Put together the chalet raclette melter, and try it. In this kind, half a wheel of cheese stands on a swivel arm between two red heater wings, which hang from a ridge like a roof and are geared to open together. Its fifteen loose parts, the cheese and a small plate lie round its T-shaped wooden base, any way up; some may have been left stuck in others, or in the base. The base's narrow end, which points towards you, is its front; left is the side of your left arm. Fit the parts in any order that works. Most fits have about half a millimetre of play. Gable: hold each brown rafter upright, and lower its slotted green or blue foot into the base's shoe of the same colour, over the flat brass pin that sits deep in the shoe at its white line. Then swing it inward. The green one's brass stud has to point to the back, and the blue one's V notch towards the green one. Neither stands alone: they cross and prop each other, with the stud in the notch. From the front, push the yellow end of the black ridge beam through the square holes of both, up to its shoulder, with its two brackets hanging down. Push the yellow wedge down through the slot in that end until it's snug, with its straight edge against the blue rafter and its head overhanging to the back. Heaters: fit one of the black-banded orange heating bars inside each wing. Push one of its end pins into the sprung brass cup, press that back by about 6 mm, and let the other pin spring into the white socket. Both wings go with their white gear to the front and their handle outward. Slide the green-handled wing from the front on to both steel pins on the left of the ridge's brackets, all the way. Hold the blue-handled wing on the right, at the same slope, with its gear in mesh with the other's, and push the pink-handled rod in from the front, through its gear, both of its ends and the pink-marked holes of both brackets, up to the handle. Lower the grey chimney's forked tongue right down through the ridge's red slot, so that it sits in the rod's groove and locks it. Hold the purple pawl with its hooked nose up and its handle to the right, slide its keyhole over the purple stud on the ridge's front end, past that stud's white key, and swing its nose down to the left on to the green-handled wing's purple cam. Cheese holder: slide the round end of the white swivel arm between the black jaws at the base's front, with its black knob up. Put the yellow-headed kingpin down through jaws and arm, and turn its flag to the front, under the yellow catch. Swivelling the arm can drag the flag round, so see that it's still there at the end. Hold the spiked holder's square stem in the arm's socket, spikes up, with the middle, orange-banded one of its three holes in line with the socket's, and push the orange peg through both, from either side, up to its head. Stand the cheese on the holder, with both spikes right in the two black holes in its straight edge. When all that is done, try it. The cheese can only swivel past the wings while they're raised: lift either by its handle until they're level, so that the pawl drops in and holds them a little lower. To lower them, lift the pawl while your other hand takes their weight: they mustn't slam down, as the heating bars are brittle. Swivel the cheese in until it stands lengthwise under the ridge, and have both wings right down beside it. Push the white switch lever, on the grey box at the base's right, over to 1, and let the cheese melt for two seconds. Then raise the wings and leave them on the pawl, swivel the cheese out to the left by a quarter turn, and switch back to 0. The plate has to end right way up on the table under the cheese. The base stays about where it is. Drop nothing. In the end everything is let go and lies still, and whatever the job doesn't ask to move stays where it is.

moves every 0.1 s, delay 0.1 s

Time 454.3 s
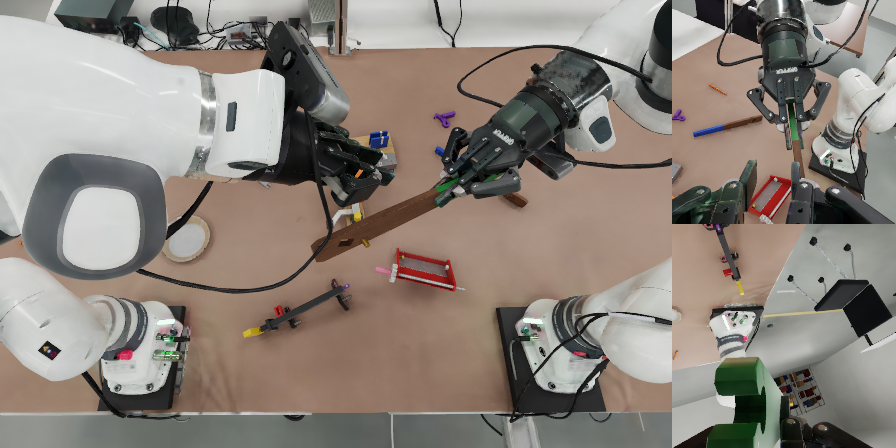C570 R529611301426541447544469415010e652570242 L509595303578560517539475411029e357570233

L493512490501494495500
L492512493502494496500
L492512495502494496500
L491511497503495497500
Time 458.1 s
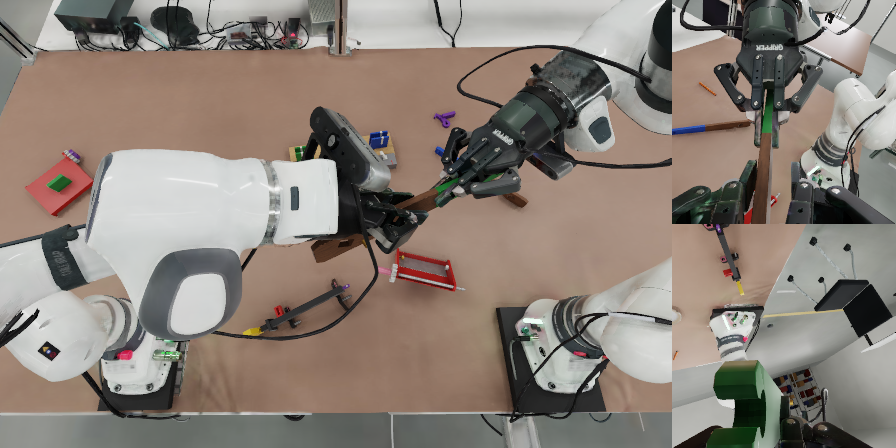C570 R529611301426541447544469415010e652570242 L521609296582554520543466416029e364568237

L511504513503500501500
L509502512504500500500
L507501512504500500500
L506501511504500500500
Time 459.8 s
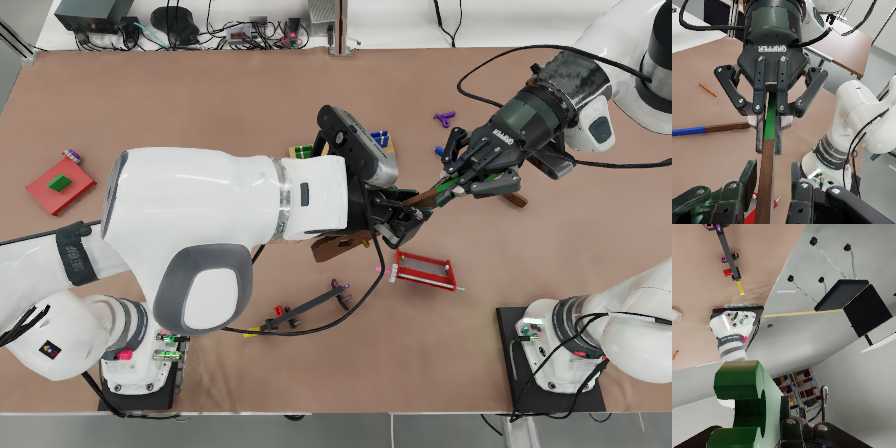C570 R529611301426541447544469415010e652570242 L523609297582553521544466417029e366567239

L506501512506501501500
L505501511506501502500
L505501511505501502500
L505501511505501501500
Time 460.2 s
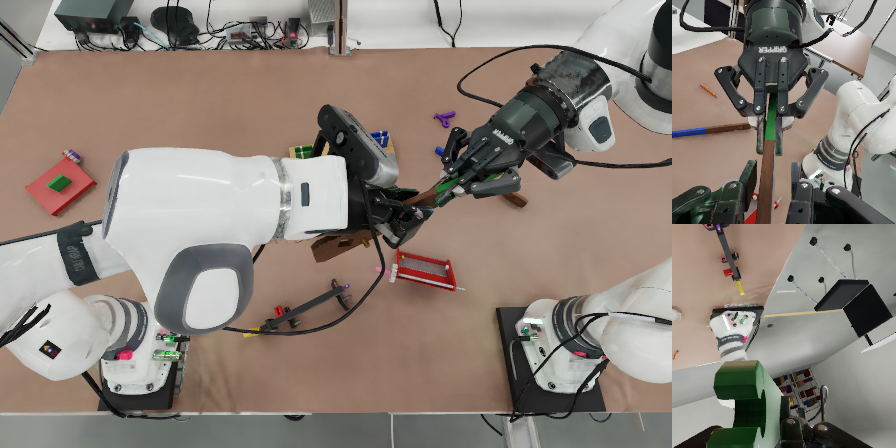C570 R529611301426541447544469415010e652570242 L523609298582553521543467416029e367567239

L505501511505500501500
L505502511505500501500
L505501511505500501500
L505502512505500501500
L505502513505501502500
L505502515506501502500
L506501516506501502500
L506501517507501502500
L506501516506501502500
L505501514506501502500
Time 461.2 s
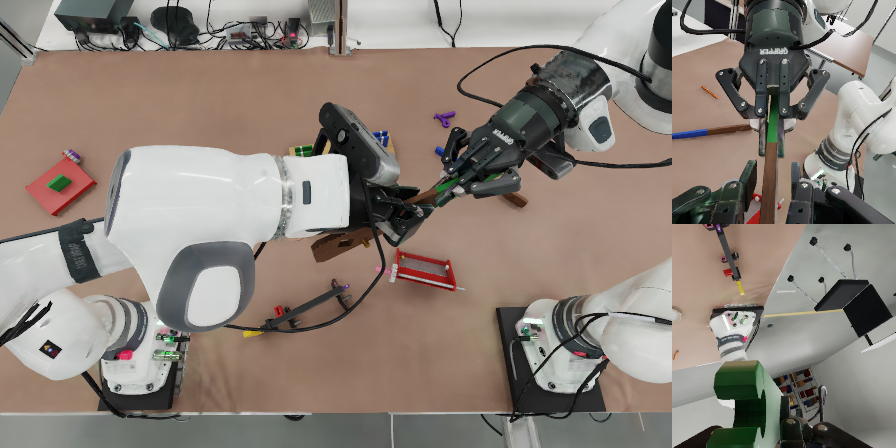C570 R529611301426541447544469415010e652570242 L523609299582553522543468416029e367567239

L505501513506501502500
L505501512506501501500
L505501512505501501500
L505501512505501501500
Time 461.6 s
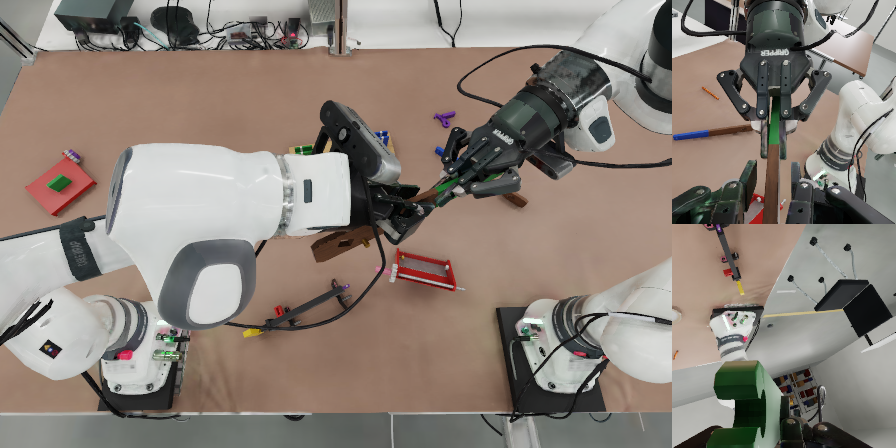C570 R529611301426541447544469415010e652570242 L523609299582553522543468416029e367567239

L505501511505501501500
L505501511505501501500
L505501511505500501500
L505500511505500501500
L505501511505500501500
L505501511505500501471
L504501512505500501471
L504501512505500501472
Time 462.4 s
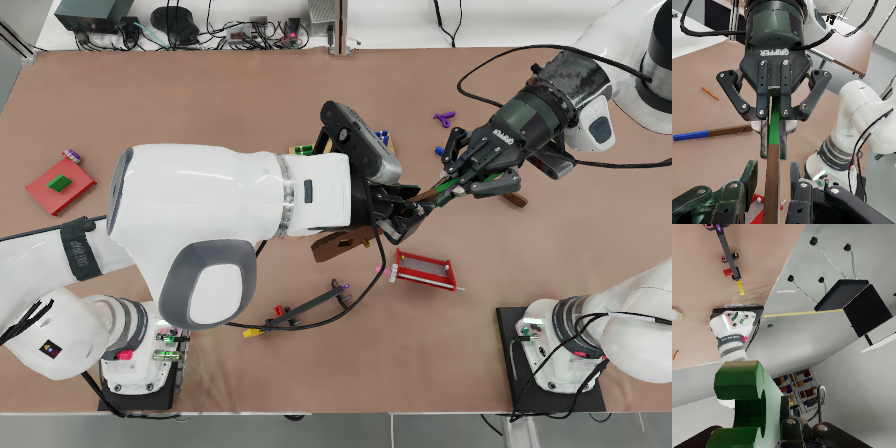C570 R529611301426541447544469415010e652570242 L524609299582553522543469415020e367567240

L504501512505500501488
L505501511505501501489
L505501511505501501489
L504501511504500501489
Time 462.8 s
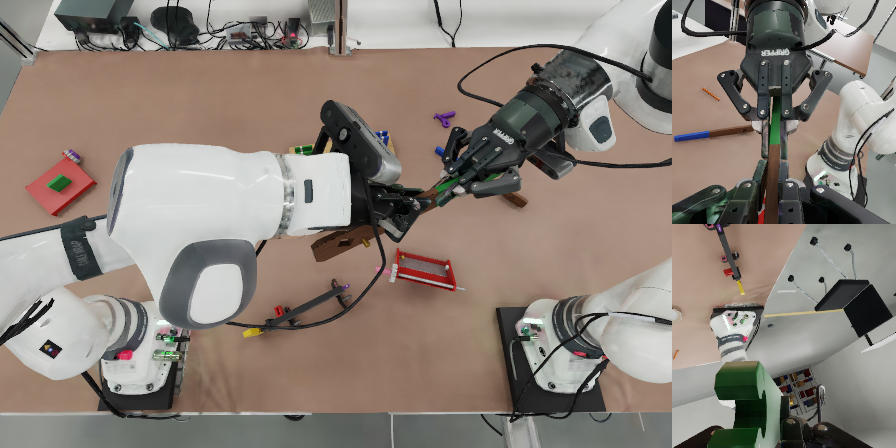C570 R530611301426541447544470415010e652570241 L524609300582553522543469415011e368567240

L504501510504500501490
L504501510504500501490
L504501510504500501490
L504501510504500501490
L504501510504500501490
R500500498 L504501508503500501490
R500500496 L504501507
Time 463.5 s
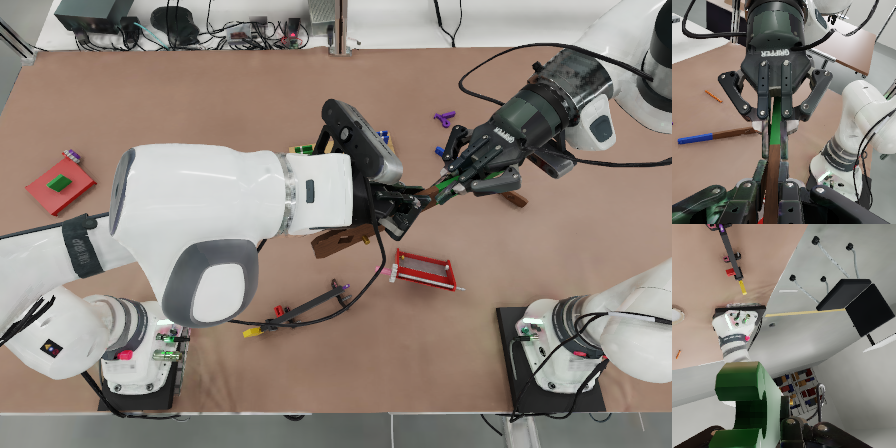C570 R530611302425542448543470415010e652570241 L524609300581553524543472415011e368567240

R499500495 L504500506
R499500495 L504500505
R499500495 L503500505
R499500495 L503500505
R499500495 L503500505
R499500497500500500490 L503500505
R500500500 L503500505
R500500500500500500514 L503500505
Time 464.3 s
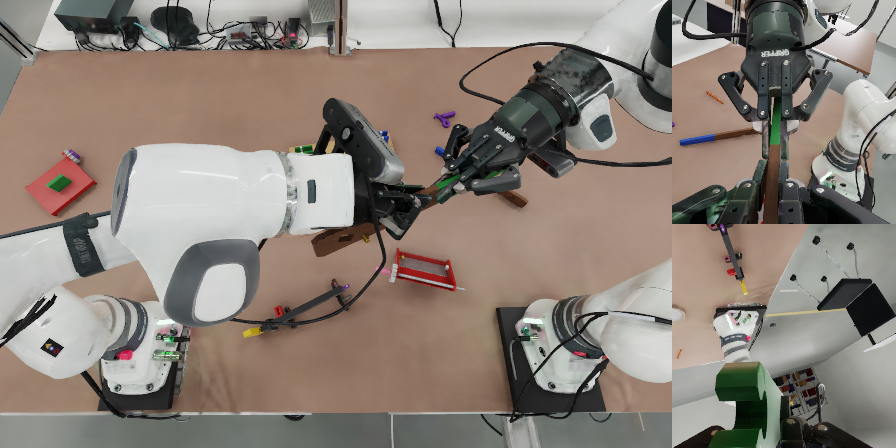C570 R530611302425542448543470415010e652570241 L524609301581553524544472414011e368567240

R500500500500500500513 L503500505
R500500499500500500513 L503500504
R500500499500500500505 L503500502
L502499499
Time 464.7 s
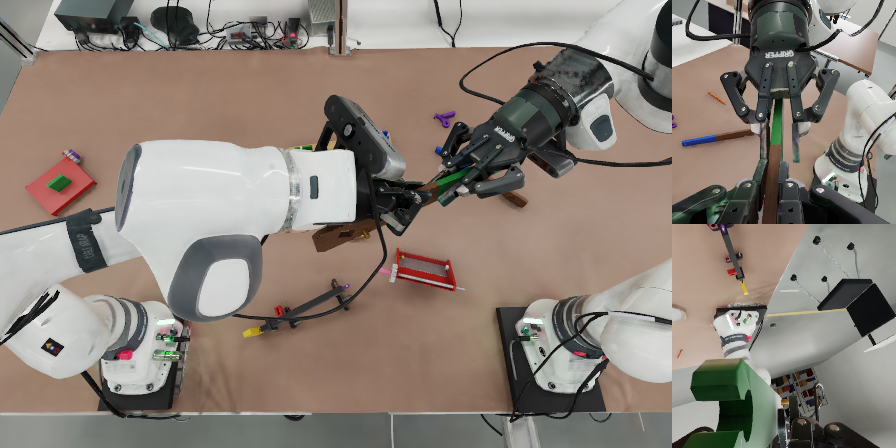C570 R530611302425542448543470415023e652570241 L524610303581554525544473414010e369567240

L501498497
L499498497
L499497496
L499497496
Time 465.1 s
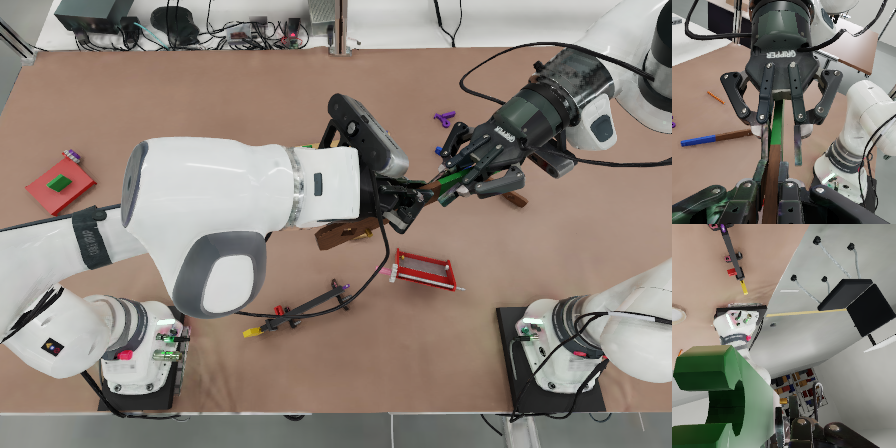C570 R530611302425542448543470415023e652570241 L525610303581554524544473414010e370567242

L499497496
L498498497
R507497505 L498498497
R513494510 L498498497
R523488516 L498498497
R531484520 L498498497
R536482523 L498498497
R538481525 L498498497
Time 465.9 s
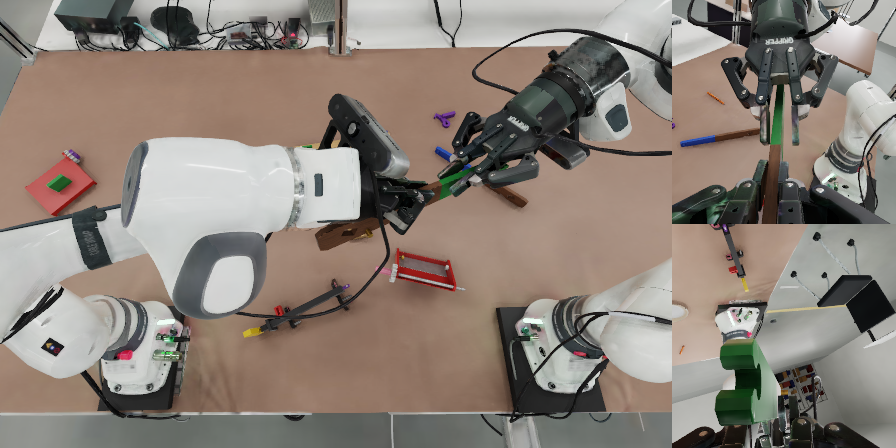C570 R535608306424540448543470415023e653570241 L525610303581554524544473414010e370567241

R527488519 L498498498
R517494512501499497500 L498498498
R514490512505494497512 L497499498
R517483514509489497512 L497499498
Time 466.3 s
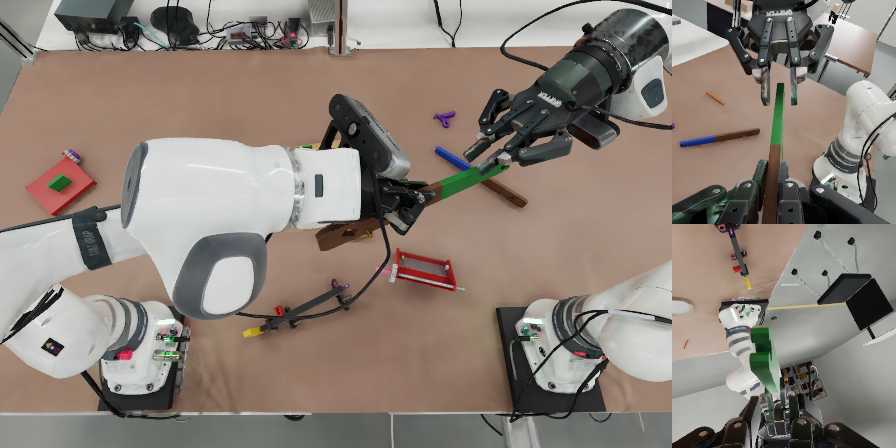C570 R542603310424539449543471414024e654570242 L525610302581553524543473414010e370567241

R522476522514484497512 L497499499
R524475529516481498500 L497499499
R523483534518479498500 L497499499
R521492536518478498500 L497499499
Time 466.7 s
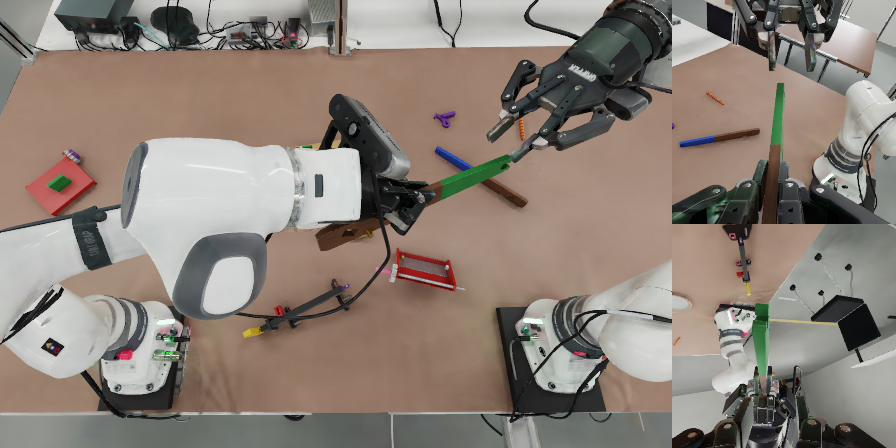C570 R549595312430546445554483417035e653569245 L525610302581553524543473414010e370567241

R520502537518478497500 L497499499
R521507536518477497500 L497499499
R522511535518477497500 L497499499
R523513535518478497500 L497499499
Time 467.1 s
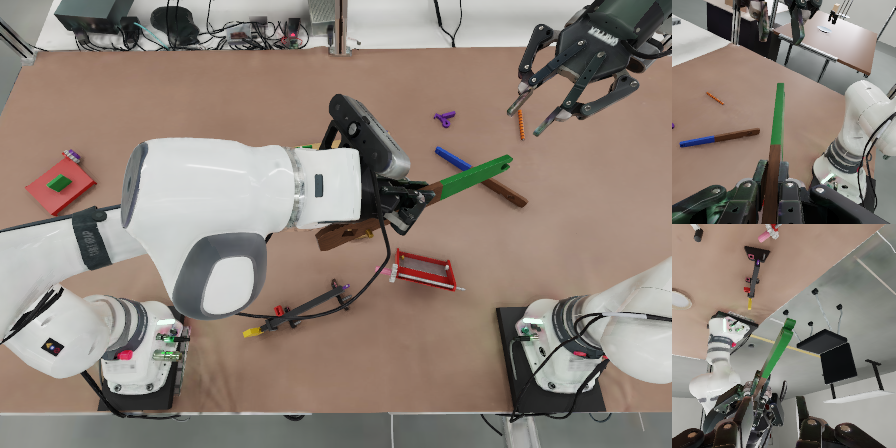C570 R556593320441556442569499428035e648566254 L525610302581553524543473414010e370567241

R524517534518478497500 L497499499
R524519533518478497500 L497499499
R525523533518478497500 L497499499
R525526532518478497500 L497500499
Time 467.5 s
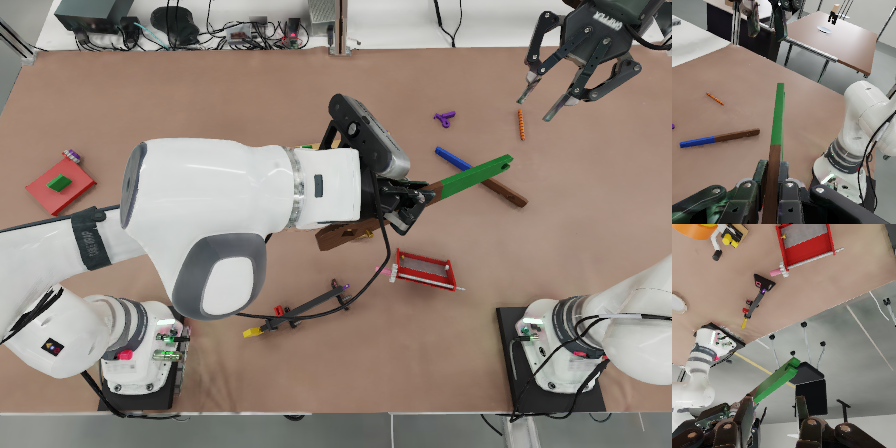C570 R563597328452567443582512445035e644565261 L525609302581553524543473414010e370567241

R526530532518478497500 L497501499
R527533531517478498500 L498502499
R526536531517478498500 L498503500
R525539532518479498500 L498503500
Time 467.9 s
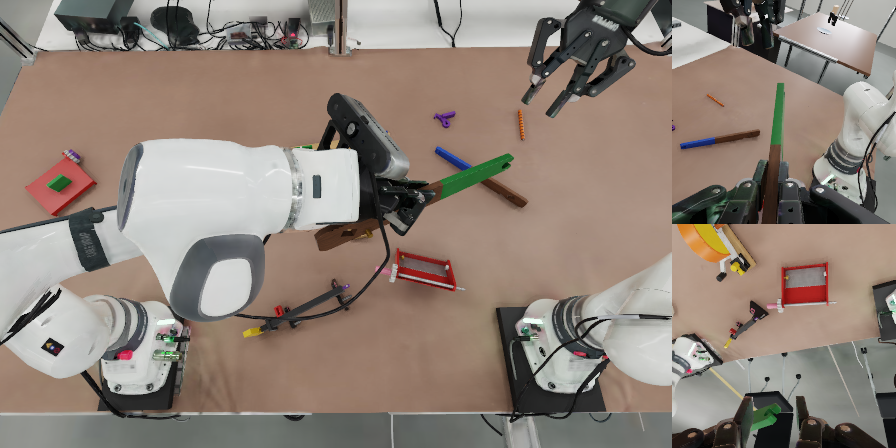C570 R570605335464577448592521466035e642565264 L525609302581553525543473414010e370567241

R518530525513485498500 L498502499
R517533522512486498500 L499502499
R519537522512485498500 L499502499
R518535520511486498500 L499502499
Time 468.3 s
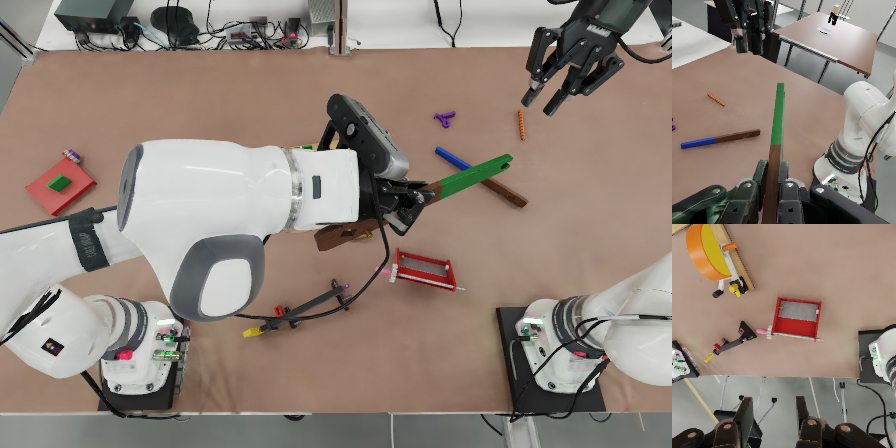C570 R575613341471584455596525485035e642564265 L525609302581553525543473414010e370567241

R519538519511486498500 L499502499
R521541518512485498500 L499502499
R521538516512486499500 L499502499
R521540515512486499500
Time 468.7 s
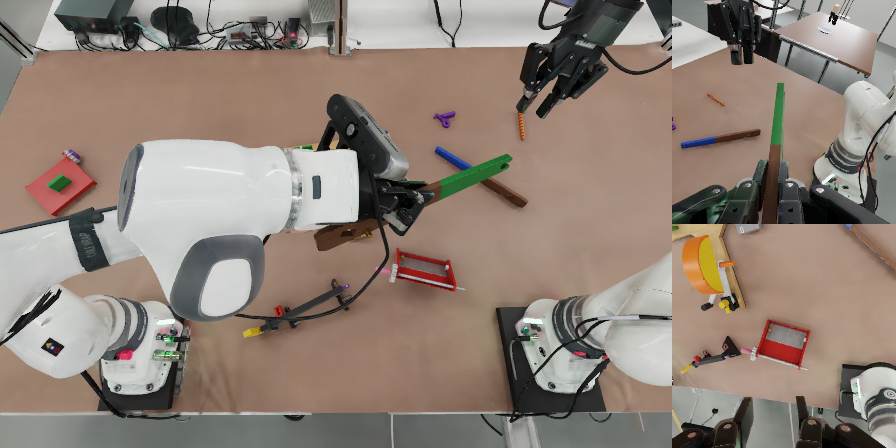C570 R580624347477589462597526500035e642564264 L525609302581553525544473414010e369567241

R522541514513485499500
R523541513512485499500
R523543512512485499500
R523544512512485499500
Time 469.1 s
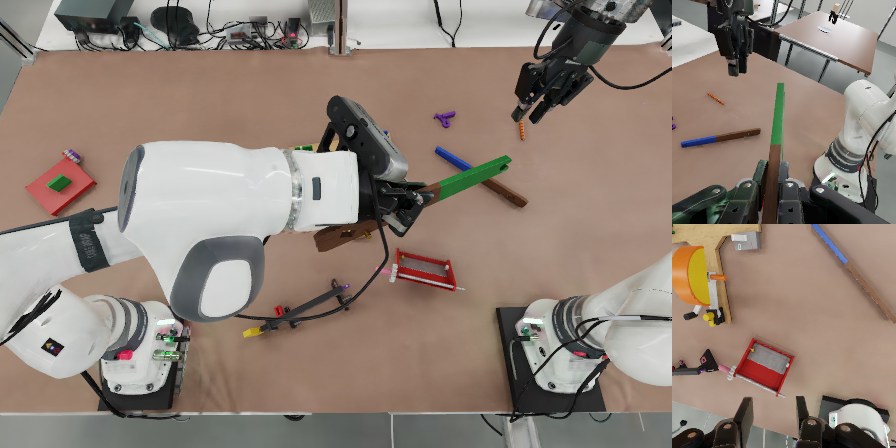C570 R584635353481593470595525516035e644565263 L525610302581553524544473414010e369567241

R523546513512485500500
R518533508509489499500
R518534507509489499500
R519535509510488499500
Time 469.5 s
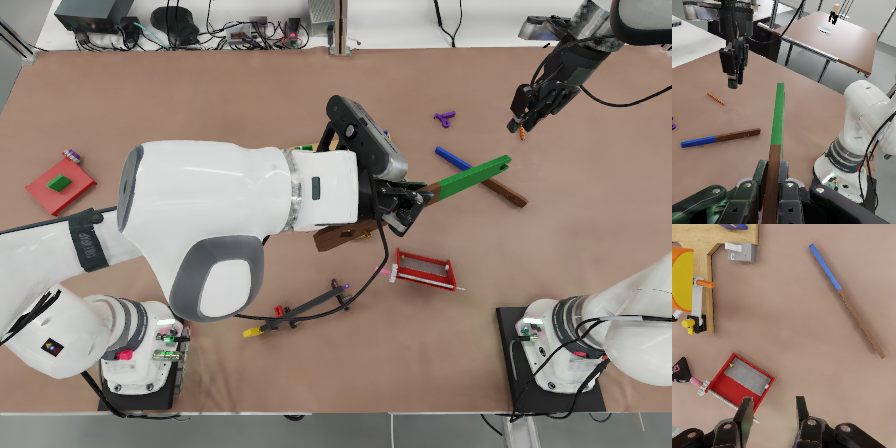C570 R588648356483596478593523530035e646565261 L525610302581553524544473414010e369567241

R520541512511487499500
R518534508508490499500
R519535508508490499500
R519537509509489499500
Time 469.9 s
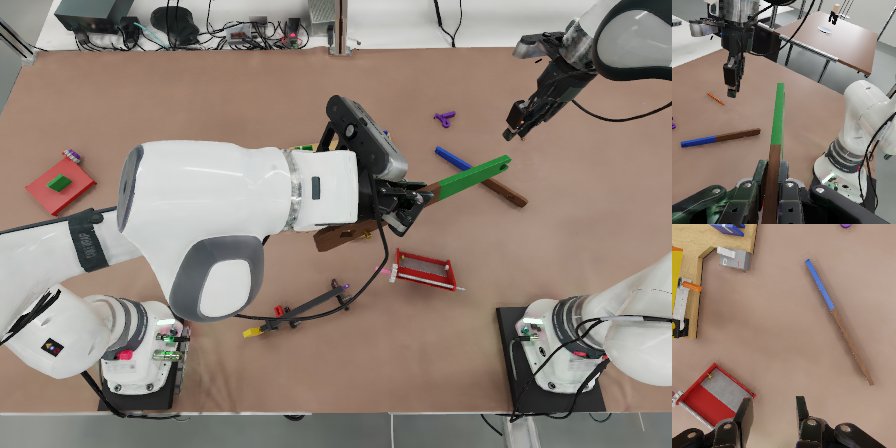C570 R591658360484598485589521540035e647565261 L525610302581553524544473414010e369567241

R521541511510487498500
R519533508508489498500
R518535508507489498500
R518537510508489498500
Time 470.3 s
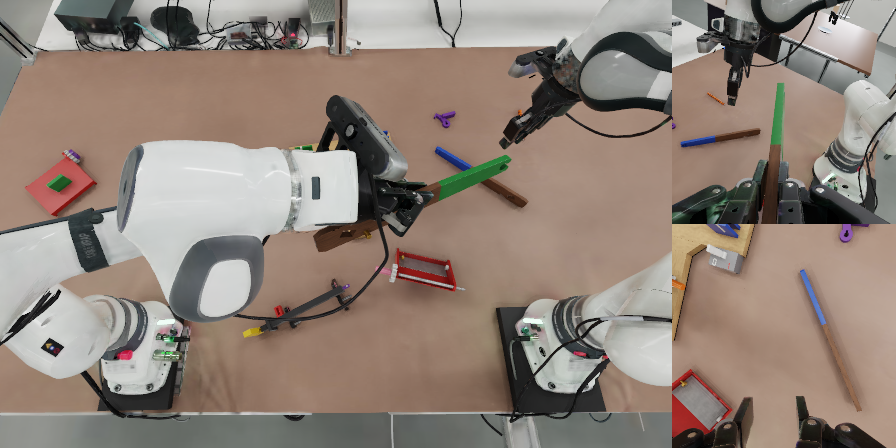C570 R594669363484598493585518550035e648565261 L525610302581553524544473414010e369567241

R520543513509488498500
R518537510507490497500
R518540511506491497500
R517543513506490496500
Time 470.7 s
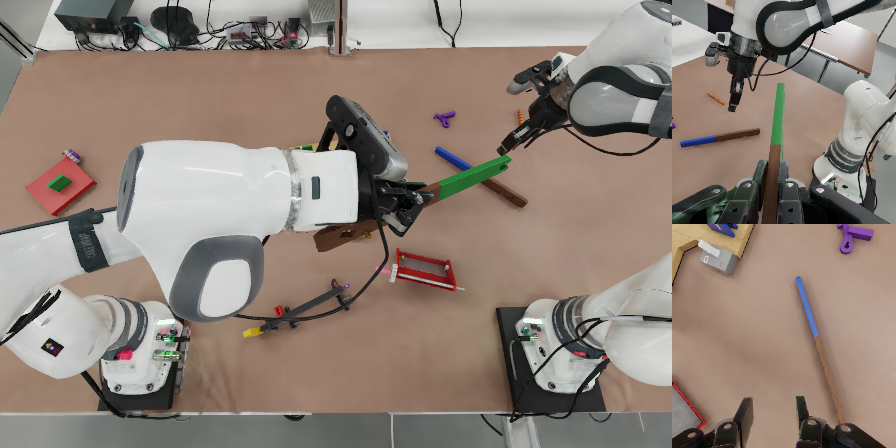C570 R598679365482598500580514558035e648565262 L525610302581553524544473414010e369567241

R518548515507489496500
R515541512505491496500
R515543511505491496500
R513544512505491497500
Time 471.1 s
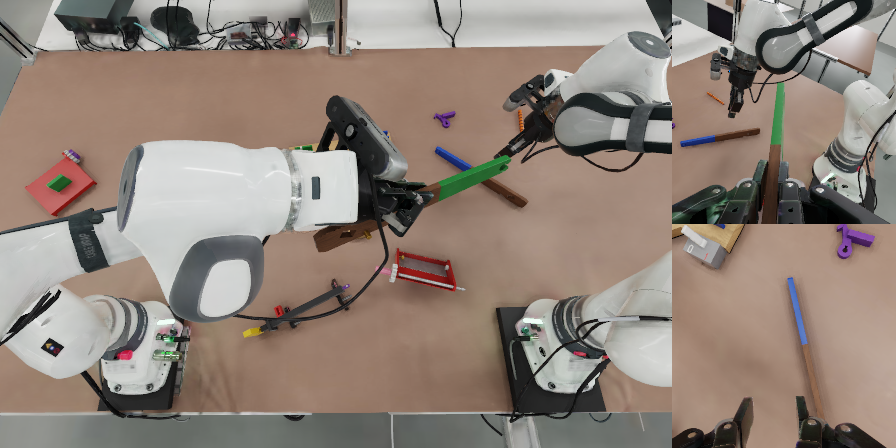C570 R601690368483598506575509565035e645565267 L525610302581553524544473414010e369567241

R513547512505491498500
R513541510504493497500
R513538510503493496500
R511533510503494497500
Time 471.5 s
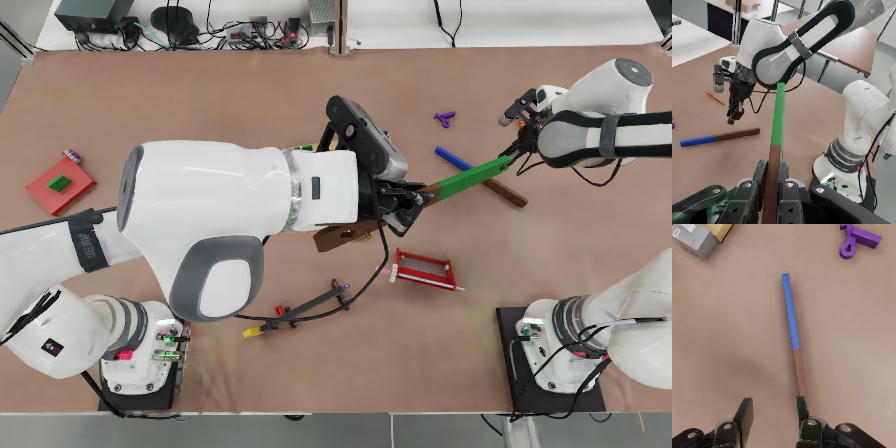C570 R603702370482598511571506570035e640565274 L525610302581553524544473414010e369567241

R510529509503494497500
R511526509503495497500
R511523508502495496500
R510519507502496496500
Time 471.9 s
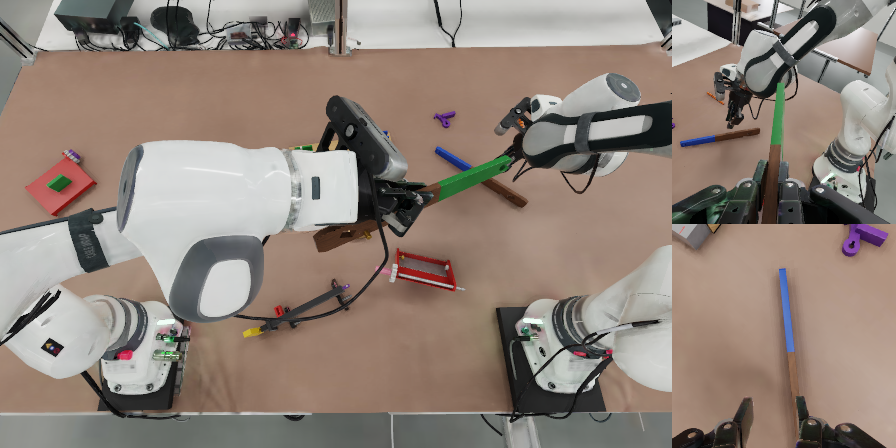C570 R604709371481597513568504573035e633565280 L525610302581553524544473414010e369567241

R510517507501496497500
R509515508501496497500
R509514509501496497500
R509513510502496497500
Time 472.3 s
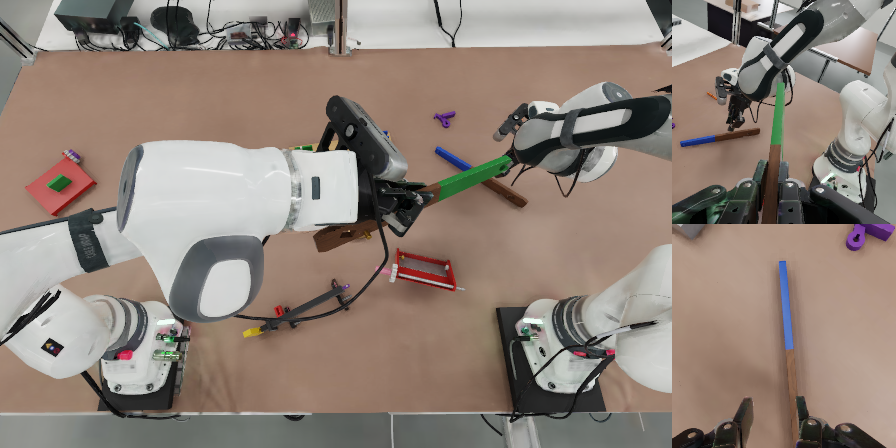C570 R605713371481597514567503574035e628566283 L525610302581553524544473414010e369567241

R508511510502497497500
R507509509501497496500
R505506508501497496500
R503505508500497497500
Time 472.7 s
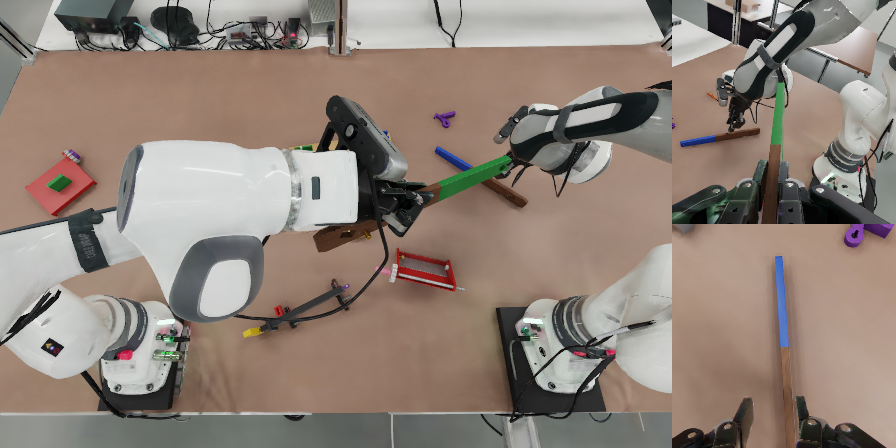C570 R606715371481597515566502575035e626567285 L525610302581553524544473414010e369567241

R503504508500497497500
R503504508500498497500
R504504507500498497500
R504504506500498497500
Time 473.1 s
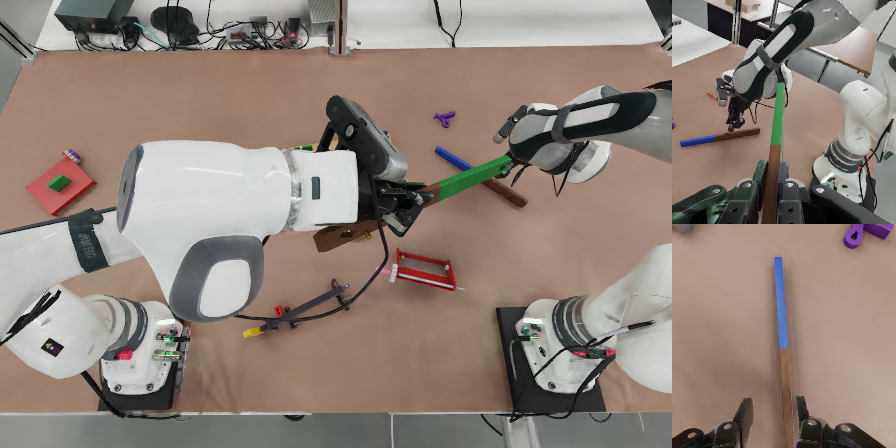C570 R606715372481597515566501575035e625567285 L525610302581553524544473414010e369567241

R504505506500498497500
R504505506500498497500
R504504506500498497500
R504504506500498497500
R504504506500498497500
R504504506500498497500
R504504506500498497500
R504504506500498498500
R503504505500498498500
R502503503
R500502501
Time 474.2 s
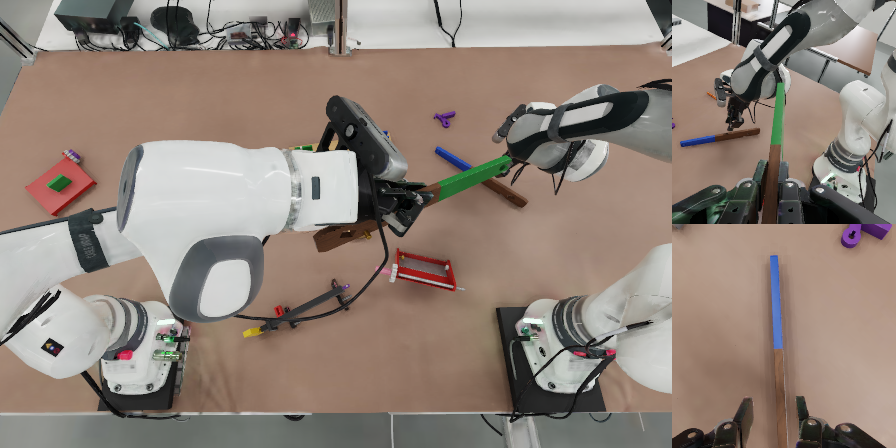C570 R607716373483597515565500576035e623567286 L525610302581553524544473414010e369567241

hold
hold
hold
hold
R498511502
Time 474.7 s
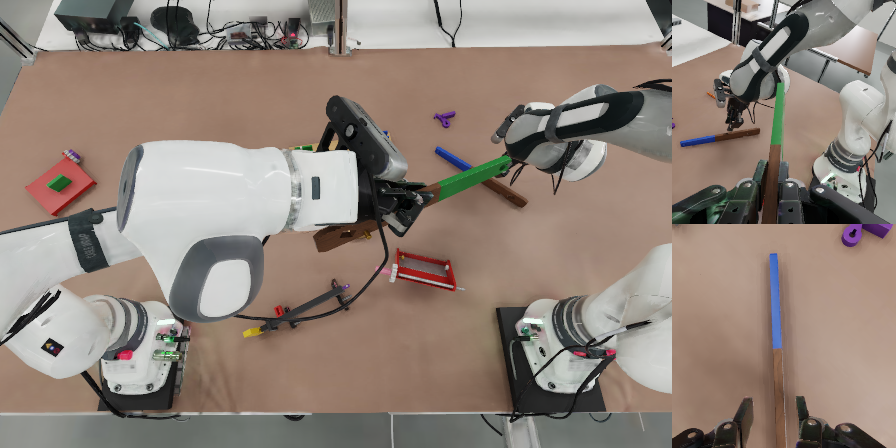C570 R607716373484598515565499576035e622568287 L525610302581553524544473414010e369567241

R496523504499500502500
R498523504
R501528506
R502527507
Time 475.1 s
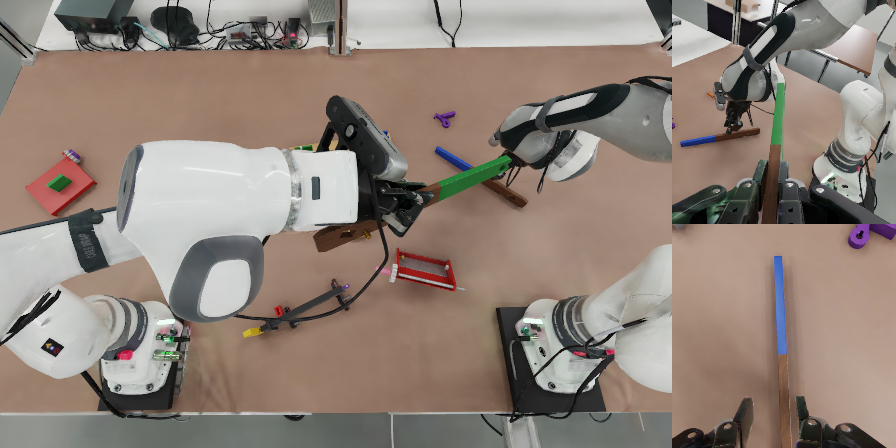C570 R605720373481597515565501576035e617569290 L525610302581553524544473414010e369567241

R500525506
R501520505
R501516505
R501513505
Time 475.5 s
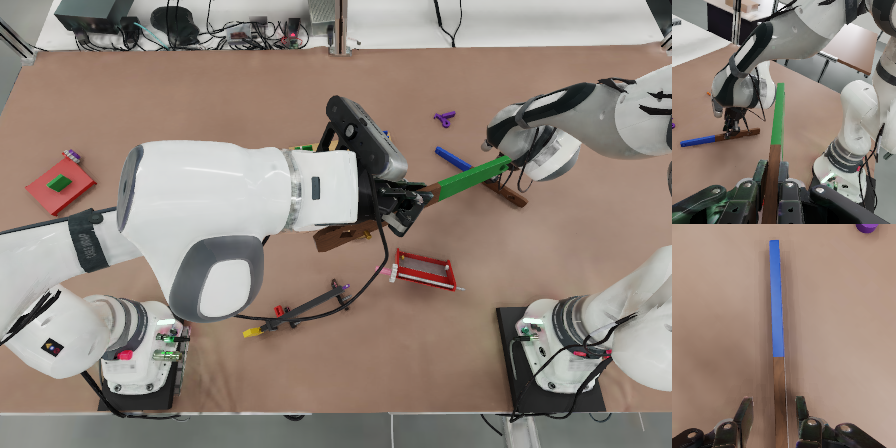C570 R604727374483597514564500576035e609573296 L525610302581553524544473414010e369567241

R500510504
R500508503
R500508503
R501508503
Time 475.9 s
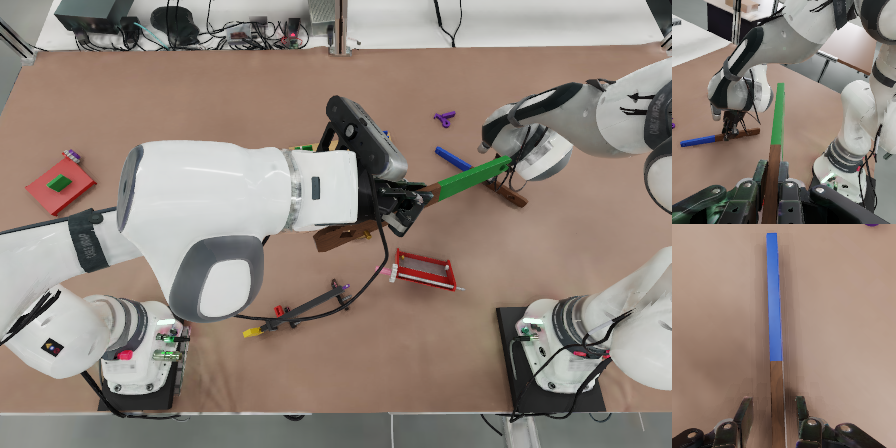C570 R604730375483597514564500576035e606576299 L525610302581553524544473414010e369567241

R501508503
R502506502
R502504502
R502502501
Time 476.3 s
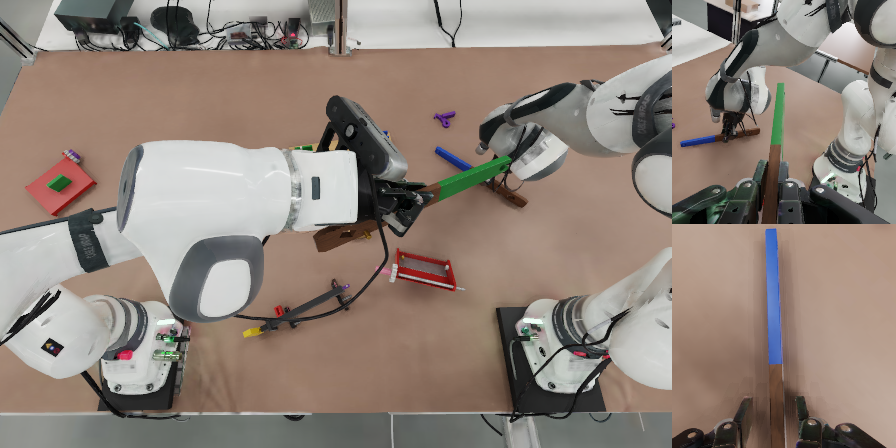C570 R603733375483598514564500577035e604577300 L525610302581553524544473414010e369567241

R502500501
R502499501
R502499501
R502499501
R502499501
R502499501
R502499501
R502499500
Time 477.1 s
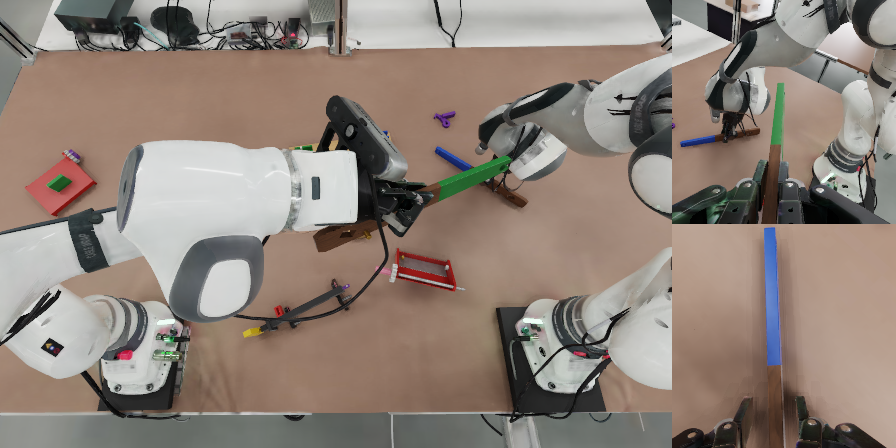C570 R603733376483598514565500576035e604578301 L525610302581553524544473414010e369567241

hold
hold
hold
hold
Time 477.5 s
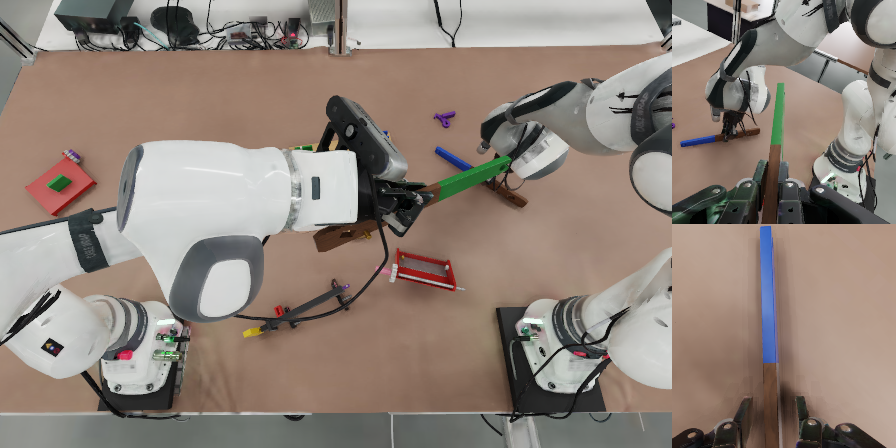C570 R604733376482597514565501576035e604578301 L525610302581553524544473414010e369567241

hold
R499499500499500501464
R500499500499500501464
R500499500499500501465
R501499500500500500480
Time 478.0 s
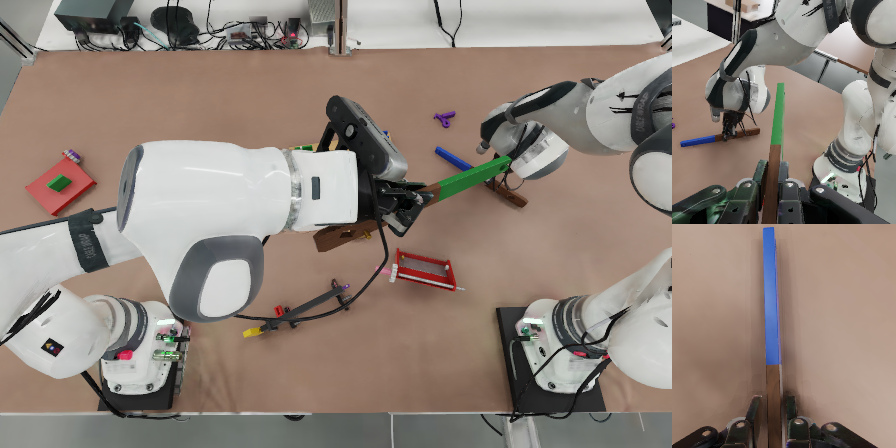C570 R604733376482597513565502576015e604578301 L525610302581553524544473414010e369567241

R501499500500500500489
R501499500500500500489
R501499500500500500489
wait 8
R500487500
R500475500
R500460499
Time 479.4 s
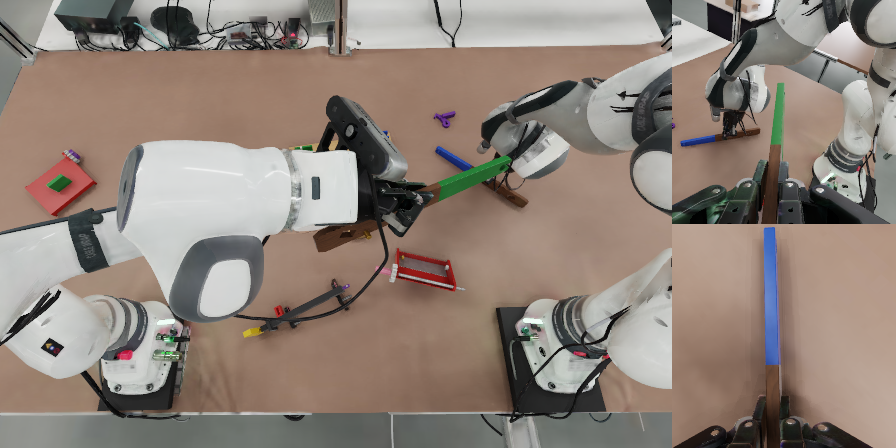C570 R604733376482598513564502577010e605577300 L525610302581553524544473414010e369567241

R497449496
R494453491500502503490
R491452487500502504490
R491452485500501504490
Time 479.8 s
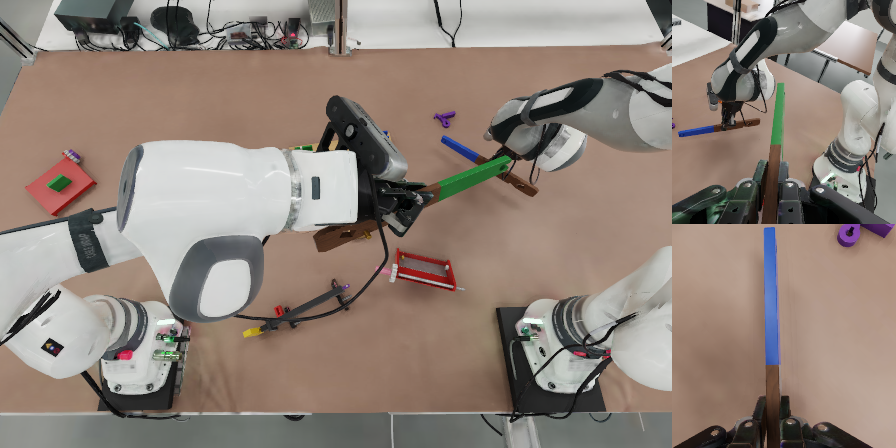C570 R606721379484598514564500577010e613572294 L525610302581553524544473414010e369567241

R492459486499501503490
R490457487500502504490
R490454489500502504490
R491460491500502504490
